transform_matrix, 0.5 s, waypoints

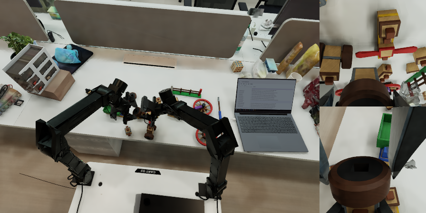R 319 74 108, -1 85 -53, 100 4 3, 31. L 315 100 129, 13 -51 -85, 99 10 9, 61. Camera -101 -41 888, 52 3 -85, 9 -100 2
right matrix: -0.045 0.999 -0.014 0.319 0.524 0.036 0.851 0.074 0.850 0.031 -0.525 0.108; gripper: 0.031
left matrix: -0.036 0.991 0.126 0.315 0.857 0.096 -0.507 0.100 -0.514 0.090 -0.853 0.129; gripper: 0.061

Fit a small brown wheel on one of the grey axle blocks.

right matrix: 0.549 0.824 -0.138 0.316 0.608 -0.282 0.742 0.043 0.573 -0.492 -0.656 0.112; gripper: 0.000
left matrix: -0.073 0.988 0.135 0.329 0.862 0.130 -0.491 0.114 -0.502 0.081 -0.861 0.146; gripper: 0.063
